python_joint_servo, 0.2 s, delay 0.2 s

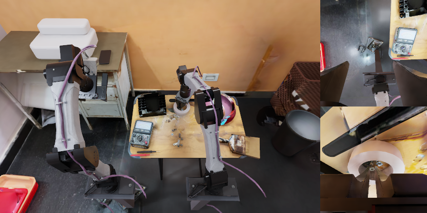R joints 13 135 112 -63 0 44, 428 -102 19, 6 2 -100, -51 -86 -5, 10. L joints 10 85 111 -88 6 11, 273 269 312, 48 -1 -88, -3 -100 -1, 87. Camera -178 -24 905, 57 4 -82, 2 -100 -3
right.servo_j([0.229, 2.359, 1.960, -1.106, -0.008, 0.764])
right.gripper.move(0.010)
left.servo_j([0.177, 1.484, 1.939, -1.532, 0.099, 0.187])
left.gripper.move(0.087)

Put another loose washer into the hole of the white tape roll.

right.servo_j([0.214, 2.350, 1.955, -1.109, -0.007, 0.769])
right.gripper.move(0.000)
